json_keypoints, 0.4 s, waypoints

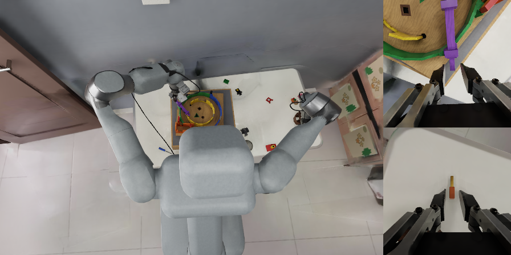R 295 -666 12, -33 -15 -93, -40 92 -1, 25. L 501 111 181, 4 3 -100, -59 81 0, 25. Camera -43 50 1316, 31 -1 -95, -5 -100 0
{"right": {"points": [334.5, -647.5, 124.1, 304.4, -686.1, 12.3, 286.4, -645.4, 11.9]}, "left": {"points": [495.8, 107.0, 300.8, 487.3, 129.4, 181.1, 514.1, 92.7, 180.9]}}

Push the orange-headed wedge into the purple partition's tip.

{"right": {"points": [334.1, -648.1, 123.6, 304.0, -687.3, 12.0, 285.9, -646.1, 11.5]}, "left": {"points": [495.6, 106.8, 300.8, 486.9, 129.8, 181.0, 514.4, 92.3, 180.8]}}
